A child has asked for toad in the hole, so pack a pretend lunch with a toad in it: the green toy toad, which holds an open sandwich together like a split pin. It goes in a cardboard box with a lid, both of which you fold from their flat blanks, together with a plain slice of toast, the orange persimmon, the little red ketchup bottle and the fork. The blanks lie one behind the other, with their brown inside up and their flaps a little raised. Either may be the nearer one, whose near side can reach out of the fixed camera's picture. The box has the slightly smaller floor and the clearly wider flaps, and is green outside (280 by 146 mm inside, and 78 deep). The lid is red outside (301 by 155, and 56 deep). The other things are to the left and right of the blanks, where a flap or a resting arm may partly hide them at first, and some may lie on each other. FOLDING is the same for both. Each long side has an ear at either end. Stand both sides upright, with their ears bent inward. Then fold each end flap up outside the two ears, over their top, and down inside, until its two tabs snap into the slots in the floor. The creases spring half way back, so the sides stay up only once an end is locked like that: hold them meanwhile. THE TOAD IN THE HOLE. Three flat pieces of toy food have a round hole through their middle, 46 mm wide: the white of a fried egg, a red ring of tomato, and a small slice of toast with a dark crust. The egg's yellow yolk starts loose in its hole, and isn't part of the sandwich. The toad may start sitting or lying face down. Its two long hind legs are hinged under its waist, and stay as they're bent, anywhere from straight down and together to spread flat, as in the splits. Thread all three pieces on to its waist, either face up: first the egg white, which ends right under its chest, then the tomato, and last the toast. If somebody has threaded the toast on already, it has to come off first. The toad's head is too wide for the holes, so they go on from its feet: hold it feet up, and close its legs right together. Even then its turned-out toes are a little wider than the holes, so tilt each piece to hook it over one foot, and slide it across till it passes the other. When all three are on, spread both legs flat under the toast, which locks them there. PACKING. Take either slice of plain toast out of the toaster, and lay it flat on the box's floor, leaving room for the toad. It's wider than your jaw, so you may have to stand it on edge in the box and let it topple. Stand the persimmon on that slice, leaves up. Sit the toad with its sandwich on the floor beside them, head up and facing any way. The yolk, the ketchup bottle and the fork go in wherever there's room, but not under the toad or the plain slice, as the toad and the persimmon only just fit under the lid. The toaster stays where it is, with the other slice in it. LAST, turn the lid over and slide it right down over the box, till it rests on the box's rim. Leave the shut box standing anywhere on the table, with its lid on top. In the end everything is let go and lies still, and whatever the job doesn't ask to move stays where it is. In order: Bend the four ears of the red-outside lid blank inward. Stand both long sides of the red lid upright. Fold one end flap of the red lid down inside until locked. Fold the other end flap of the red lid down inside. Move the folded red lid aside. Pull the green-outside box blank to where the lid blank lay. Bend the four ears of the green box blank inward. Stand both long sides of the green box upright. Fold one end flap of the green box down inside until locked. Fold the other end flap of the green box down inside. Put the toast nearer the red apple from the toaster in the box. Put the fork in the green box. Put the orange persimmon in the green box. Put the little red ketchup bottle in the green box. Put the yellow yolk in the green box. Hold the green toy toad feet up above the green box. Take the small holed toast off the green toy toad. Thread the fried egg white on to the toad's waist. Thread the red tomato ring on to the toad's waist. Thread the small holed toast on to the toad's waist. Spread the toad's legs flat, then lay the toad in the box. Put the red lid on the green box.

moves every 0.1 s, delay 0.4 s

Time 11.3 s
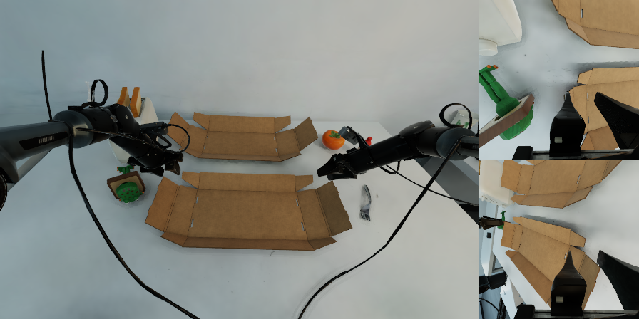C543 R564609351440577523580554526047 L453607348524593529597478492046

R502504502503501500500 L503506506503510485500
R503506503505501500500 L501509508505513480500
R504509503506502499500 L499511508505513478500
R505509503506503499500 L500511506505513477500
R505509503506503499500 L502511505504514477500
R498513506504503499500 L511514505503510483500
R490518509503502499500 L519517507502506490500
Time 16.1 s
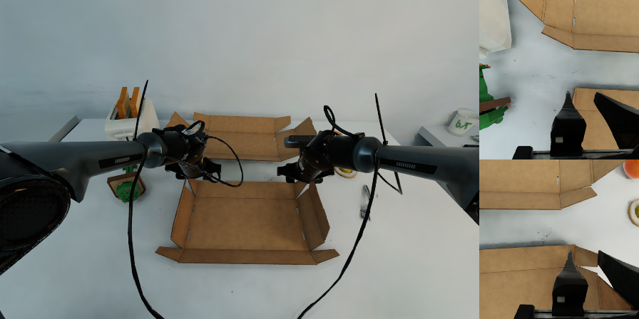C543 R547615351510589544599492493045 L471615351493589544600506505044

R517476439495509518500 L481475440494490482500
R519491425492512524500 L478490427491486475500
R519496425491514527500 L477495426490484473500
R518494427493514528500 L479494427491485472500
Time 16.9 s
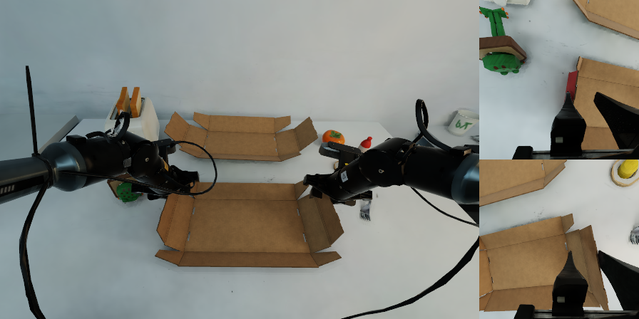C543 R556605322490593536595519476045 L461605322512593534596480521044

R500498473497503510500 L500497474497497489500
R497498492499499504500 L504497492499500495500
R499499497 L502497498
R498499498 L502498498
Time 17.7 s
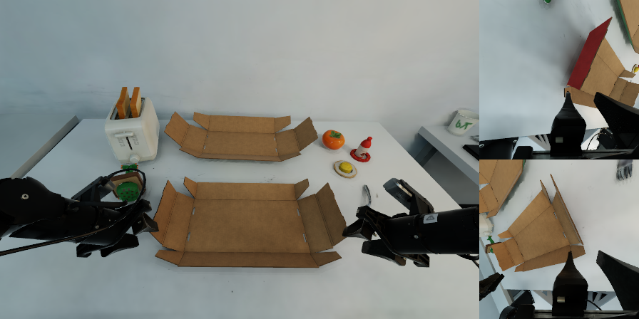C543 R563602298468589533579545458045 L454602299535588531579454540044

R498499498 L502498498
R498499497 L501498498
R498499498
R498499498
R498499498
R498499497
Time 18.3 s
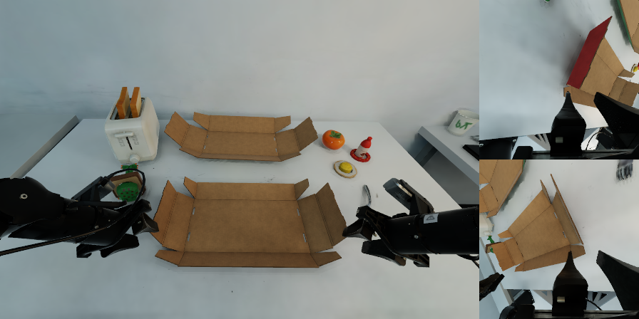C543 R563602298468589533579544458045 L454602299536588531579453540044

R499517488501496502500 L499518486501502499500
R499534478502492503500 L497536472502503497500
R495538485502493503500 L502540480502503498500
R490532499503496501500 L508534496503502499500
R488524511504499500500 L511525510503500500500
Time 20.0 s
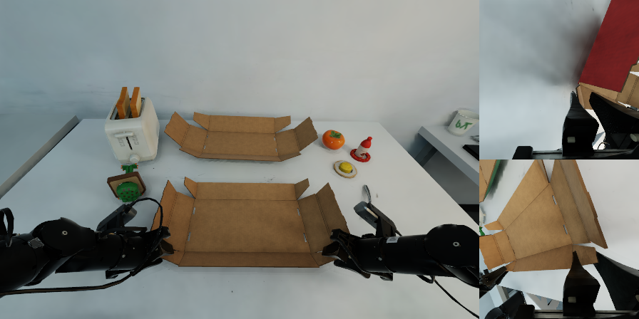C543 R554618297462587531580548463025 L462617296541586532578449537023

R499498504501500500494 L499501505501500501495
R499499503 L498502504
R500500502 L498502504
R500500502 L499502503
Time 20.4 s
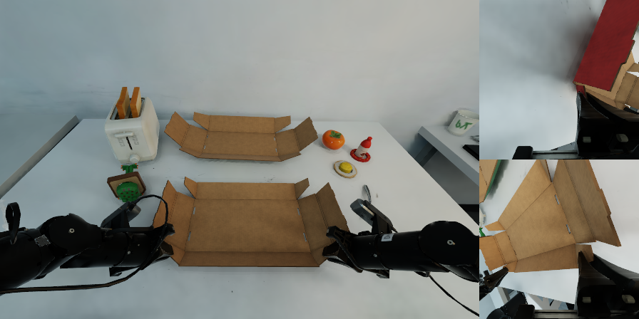C543 R553618298462587531580547464004 L464616296541586531578449538002

R500500502 L499502503
R498499503501493491499 L501501504501507510498
R495497504501487483499 L504499505501512518498
R493496505501483477499 L506498506501516524498
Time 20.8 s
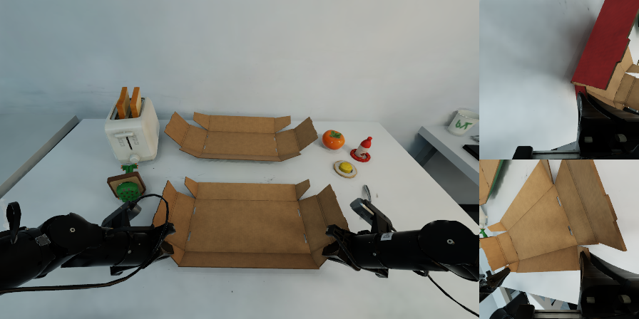C543 R553617298462587532579548462002 L464616296541586532578449538002

R492496505501482475499 L507498505500517526498
R492497503500482474499 L507499504500517527498
R492498502500481474499 L507500503500517526498
R492498502501481474499 L508500502500517526498
R492499502501482474499 L508501502500517526498
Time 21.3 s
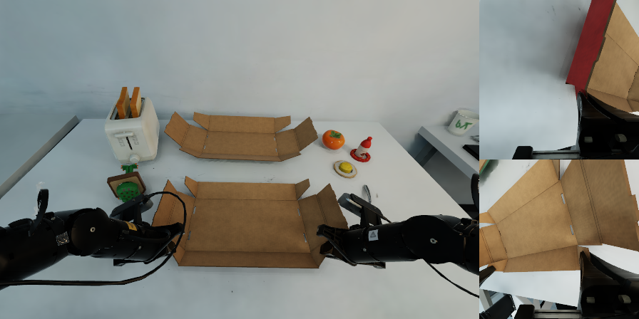C543 R550616299479594527594527478002 L466615298524593527593470522002

R494499508501486480499 L507501508500512520498
R496499514501490487499 L507501514500507513498
R498499513501494494540 L504501512500502507540
R498500508501497497540 L502501507500500503540
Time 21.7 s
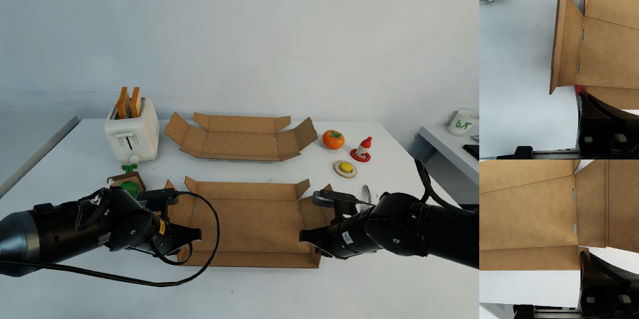C543 R547616299498597524600503495002 L469615298505597524600494504002

R499500504500498499532 L501501504501500502532
R500499503500499499512 L501501503501500502511
R500499503 L501501503
R500499503 L502501503
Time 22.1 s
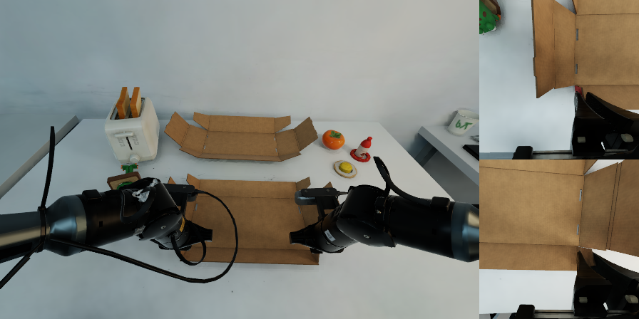C543 R546616302506597525600493503033 L471615301497597523600504498033

R500499502 L502500503
R500499502 L502500503
R504473498 L498473498
R508446493 L494447494
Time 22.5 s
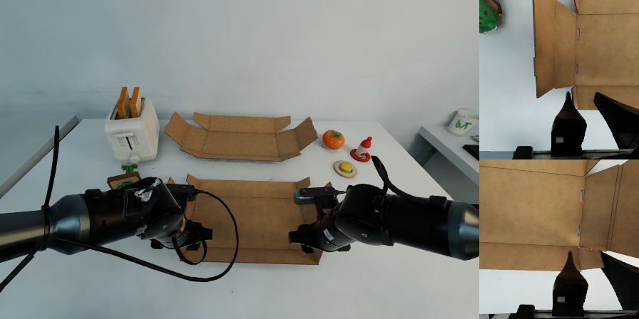C543 R546616302506597525600493504044 L471615301496597523600505499044

R520451509502500505500 L484451511503501495500
R530470526503501511500 L476470528504500490500
R535490540505502515500 L471488543506499487500
R533494547507501517500 L472493550508499485500
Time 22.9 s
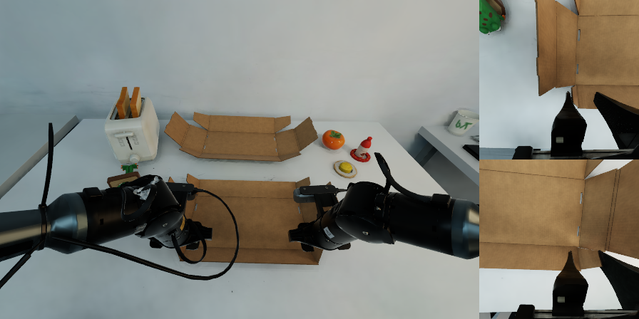C543 R547607302505596526600493504044 L469607301495597524600506499044

R531495549508501518500 L473492553509499485500
R531496550508501518500 L473493554509499485500
R519496536506500512500 L484495538506500490500
R509496521505499507500 L494497522504501495500
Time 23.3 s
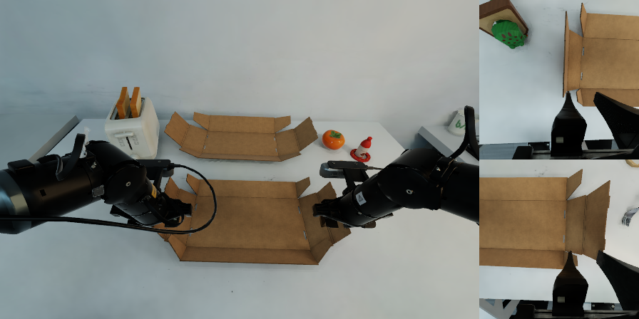C543 R557602312494596528600506500044 L459602310505596526600494502044

R502496509503499502500 L501499510502500498500
R500497506 L501500507
R500498505 L500500507
R500498505 L500499507
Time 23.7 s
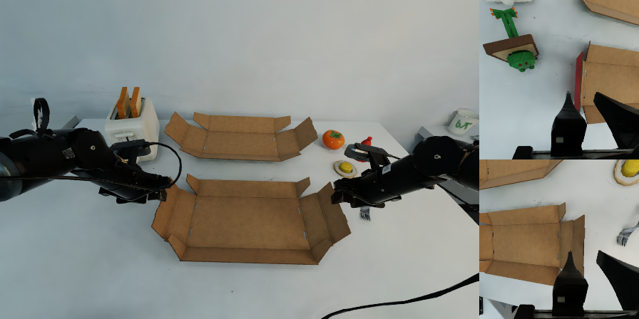C543 R565602323480592533598521499044 L452600321517593532598481502044

R500498505 L501499507
R500498505 L501499506
R500498505 L501500506
R500498505 L500500506
R500498504 L500500506
R500499503 L501500506
L501500506
L501500506
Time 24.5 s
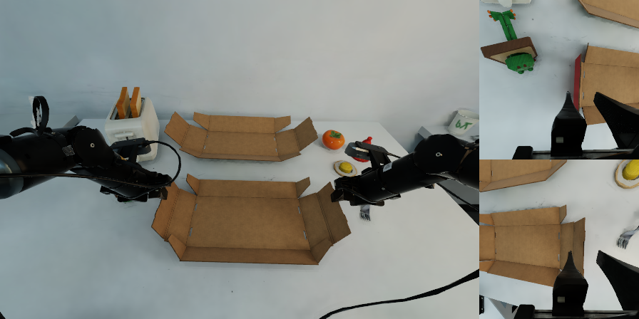C543 R565601324480592533598522500044 L453600321518593532598481502044

L500500506
R503509497501501509500 L502509508502501499500
R505519493501503518500 L505519509502502499500
R500526493500502516500 L506525507
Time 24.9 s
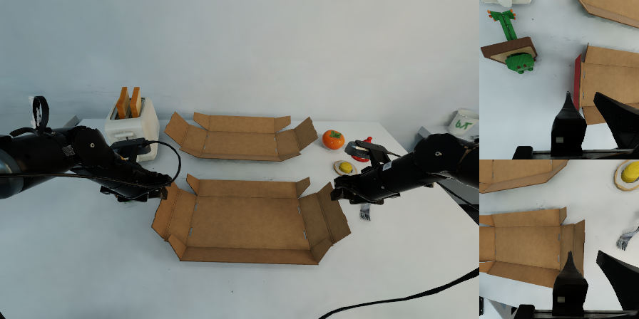C543 R565601324480592534598522500044 L453600322518593532598481502044

R493526495500501509500 L506527504
R492519498500500503500 L505521502
R493514498 L505516502
R495509497 L504510501
R496506496 L503506501
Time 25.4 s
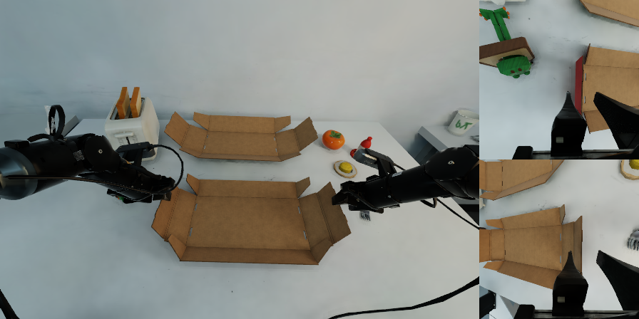C543 R566608323467587536593536498044 L454606324519593533598480501044

R497504496499499500492 L502504500500501500492
R497504495499499500492 L502503500500501500492
R497504495498499501485 L502503500500501500485
R497504495498499501485 L501503500500500500485
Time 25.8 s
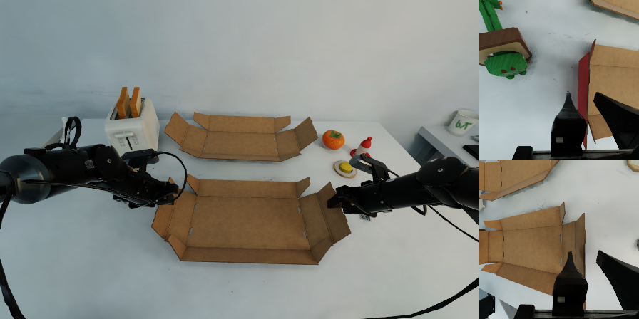C543 R565610324467587537593537497044 L454610324519592533598480501044

R497503495498499501485 L501503500500500500485
R497503495498499500485 L501503500500500500485
R497503495498499500487 L501503500500500500488
R497503495498499500490 L501503500500500500491
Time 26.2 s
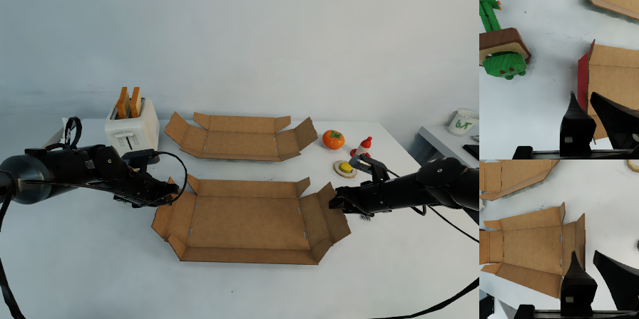C543 R565610324467587537593537497026 L455610324520592533598479500024

R498503495498499500493 L501503500499500500494
R498503495 L501503499
R498503495 L500502499
R498503495 L500502500
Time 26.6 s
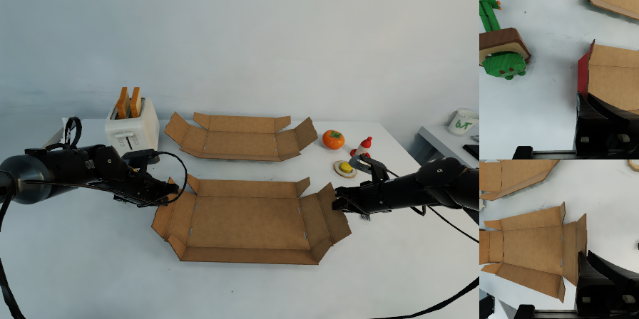C543 R565610324467587537593537497003 L455610324520592533598479500003

R498503495 L500502500
R494503495498500492499 L502503499500500503498
R491504495498500483499 L504504499500500507498
R488504495498500476499 L506506499500499509498
R486504495498500475499 L508506500500499510498
R488504494498500473499 L509506500500500517498
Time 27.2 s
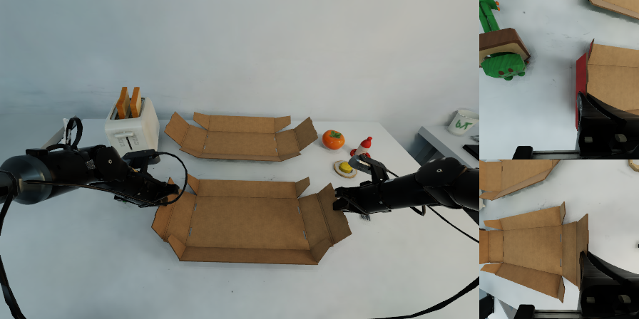C543 R564611324468587537594535498003 L455610324519592533598480499002

R490507494497501472499 L510506501500500523498
R492508494497501470499 L510505500500499527498
R493508495497501470499 L509505500500500529498
R495508495498501469499 L508505500501500529498
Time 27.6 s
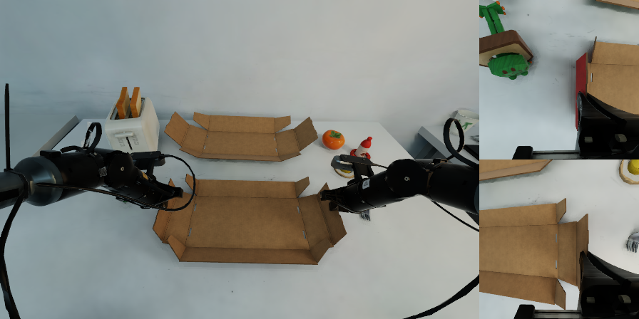C543 R561611324498593537600503498003 L456612324503594534600497499002

R496508494498501469499 L507505500501500530498
R498506494499501479527 L505503500501500520498
R500503494499501488527 L503501500501500511498
R502500496500501495517 L501499500501500504498
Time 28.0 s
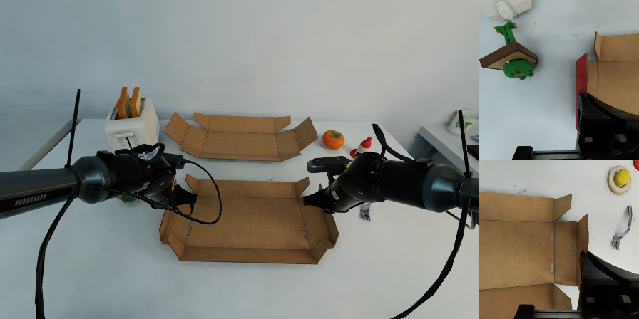C543 R559613325524590535597475498003 L458613324477592533597524499002

R504498498500501496500 L500498501
R505497499500501497500 L500498502
R504497499500501497500 L499498502
R504497498501501497500 L499498502
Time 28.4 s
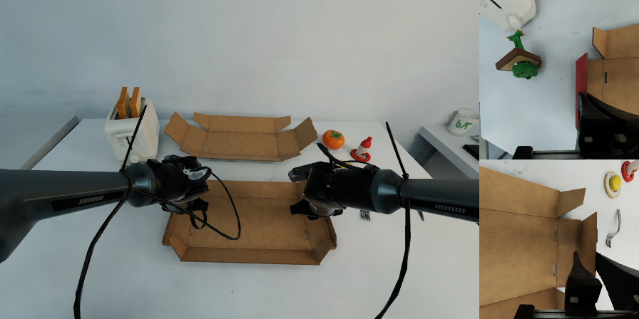C543 R556615324537586534592460500027 L460615324464587533592538499002

R501489499503500503500 L499498502
R498481499505499508500 L499498502
R496474499507498513500 L499498502
R495474498508498515500 L499498502
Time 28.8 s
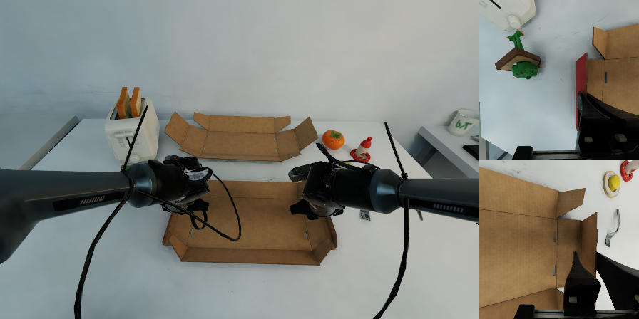C543 R556615324538586534592460500027 L460615324464587533592538499002

R497483523497500519506 L498498501500500496498
R500493548487501522506 L497498501500500491498
R500499566480500524508 L497499501500500486498
R498502571477498525506 L497499499500499484498
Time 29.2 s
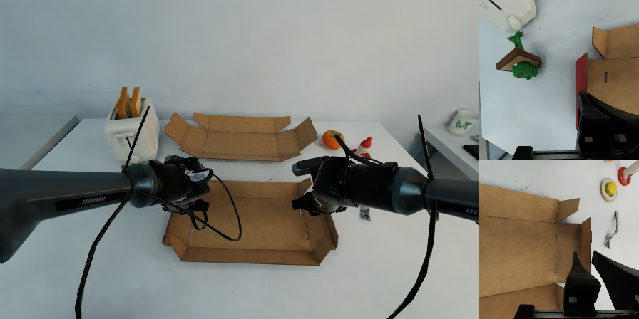C543 R554607325525588540596474498029 L460615324463587534592540499002

R499503543483497517500 L499499499500499488498
R500503513488497509500 L500500498500499492498
R500502495494499502500 L501500499500500495498
R499500494497499500500 L501499499501500497498
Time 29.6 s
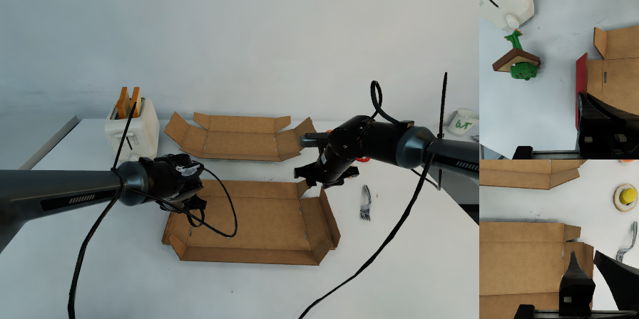C543 R554606348500597524600500499038 L459615324473590533596530498002

R499500494 L501499498
R500500495 L500499498
R500500495
R500500495
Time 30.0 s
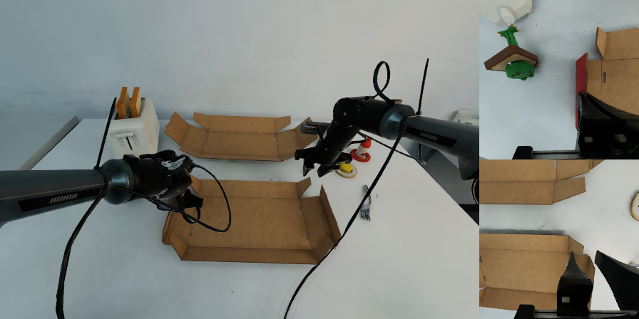C543 R554607350495598518600505500038 L459615324475591533596527499002

R499500495
R499500495
R500500495
R500499496
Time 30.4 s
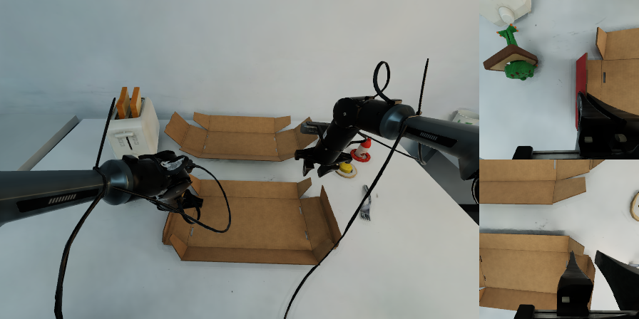C543 R554607350495598518600505500038 L459615324476591533596526498002

R500499496
R500499496
R500499496
R500499497
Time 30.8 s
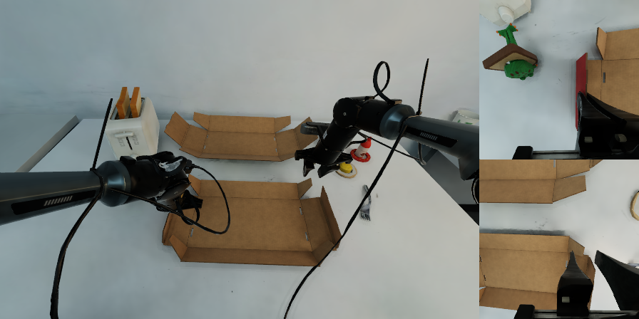C543 R554607349495598517600505500038 L459615324477591534597525498002

R500500497
R500499497
R500499498
R500499498
R500499498
